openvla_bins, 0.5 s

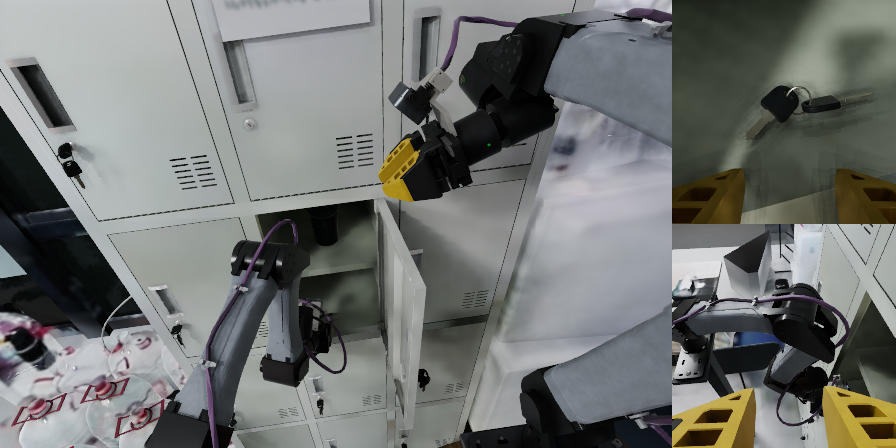R 71 -58 397, -87 41 27, -1 -57 82, 30. L -53 288 839, 19 -2 98, 98 -1 -19, 42. Camera 727, -10 -83 -56

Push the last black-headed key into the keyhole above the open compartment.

128 128 128 128 128 128 81 123 122 152 126 110 116 115
